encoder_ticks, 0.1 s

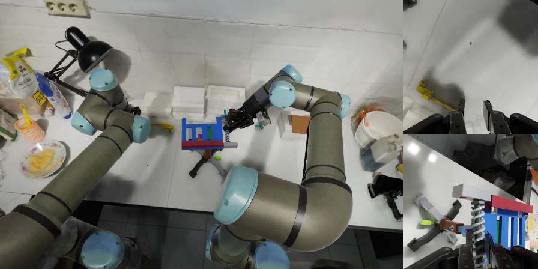R joints 73 -88 97 -74 -59 -40, 457 -123 284, -21 61 -76, -19 74 65, 19. L joints 74 -100 115 -116 -85 -42, 476 288 248, 19 3 -98, -45 89 -6, 27. Camera -96 -38 1053, 56 2 -83, 6 -100 2
2874,1051,3153,1210,1380,1598,19,2885,908,3355,732,1075,1565,27

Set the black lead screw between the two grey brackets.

2877,1064,3142,1224,1375,1604,0,2885,908,3355,732,1075,1565,28
